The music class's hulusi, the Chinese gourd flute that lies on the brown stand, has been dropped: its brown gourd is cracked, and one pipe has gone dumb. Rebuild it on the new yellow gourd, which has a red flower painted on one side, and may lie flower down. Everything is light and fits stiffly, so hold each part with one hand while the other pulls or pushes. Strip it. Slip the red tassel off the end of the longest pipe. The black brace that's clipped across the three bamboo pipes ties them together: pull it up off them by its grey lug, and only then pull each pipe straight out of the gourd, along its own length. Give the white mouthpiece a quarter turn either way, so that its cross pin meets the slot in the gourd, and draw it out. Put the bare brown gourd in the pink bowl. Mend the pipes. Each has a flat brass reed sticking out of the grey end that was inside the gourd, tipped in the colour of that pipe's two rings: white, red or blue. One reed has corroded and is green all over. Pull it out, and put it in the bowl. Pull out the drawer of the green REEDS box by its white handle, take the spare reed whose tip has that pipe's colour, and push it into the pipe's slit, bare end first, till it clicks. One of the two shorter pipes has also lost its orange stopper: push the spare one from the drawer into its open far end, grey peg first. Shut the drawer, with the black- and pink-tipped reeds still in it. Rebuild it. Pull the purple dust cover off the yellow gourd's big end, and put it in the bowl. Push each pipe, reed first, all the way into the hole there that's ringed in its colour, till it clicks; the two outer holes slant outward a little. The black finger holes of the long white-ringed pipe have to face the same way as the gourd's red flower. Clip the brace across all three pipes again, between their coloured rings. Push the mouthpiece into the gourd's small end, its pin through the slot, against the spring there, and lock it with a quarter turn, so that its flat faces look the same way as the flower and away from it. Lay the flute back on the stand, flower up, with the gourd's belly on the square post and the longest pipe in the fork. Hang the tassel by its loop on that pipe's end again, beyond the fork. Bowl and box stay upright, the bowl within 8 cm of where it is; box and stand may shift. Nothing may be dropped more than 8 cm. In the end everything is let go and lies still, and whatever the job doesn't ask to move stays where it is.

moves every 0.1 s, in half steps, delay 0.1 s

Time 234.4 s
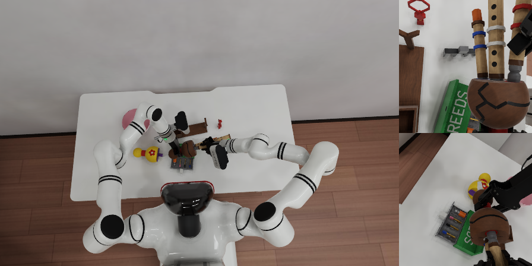C573 R501779324441578519468455584016e595691290 L474793320525594476519471406030e422710297

R529492511
R517494508
R516496505
R516494505
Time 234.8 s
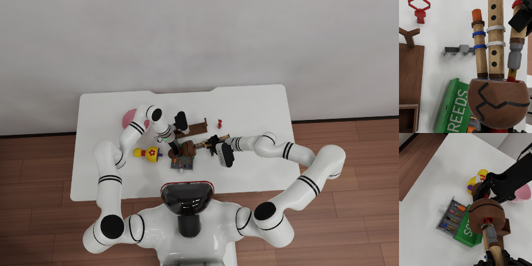C573 R506778325441578519469456584016e597689287 L473793320525594476520471406030e422710297

R518496506
R516494505
R516494505
R515494507
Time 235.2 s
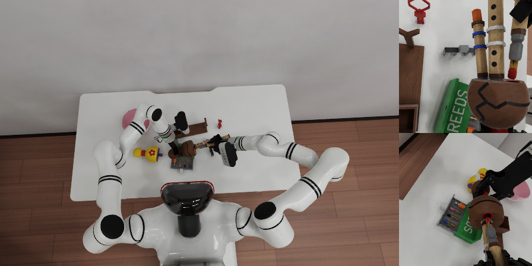C573 R509777326441578519469456584016e599689285 L473793319525594476520471406030e422710297

R510496505
R506498503
hold
hold
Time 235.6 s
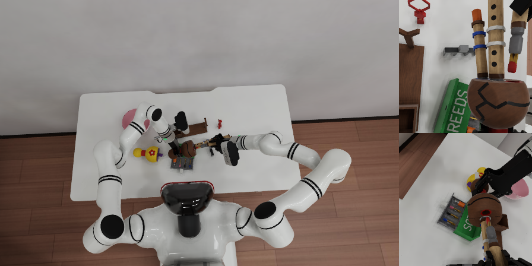C573 R510777326441578519469456584016e600689284 L473793319525594476520471406030e422710297

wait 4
R527502488494506501490
R555504475486510505490
R542506480488508503490
R525528486487510505490
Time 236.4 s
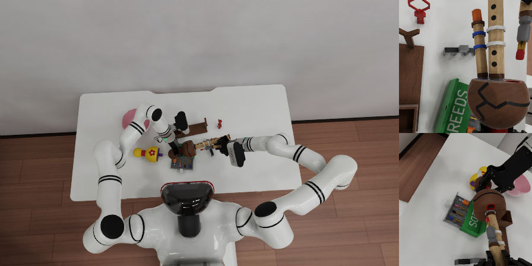C573 R517777323440578517473460587016e603690279 L473793319525594476520471406030e422710297

R524548478483510508490
R529558473479510508490
R518558478481510508490
R510564479481510508490
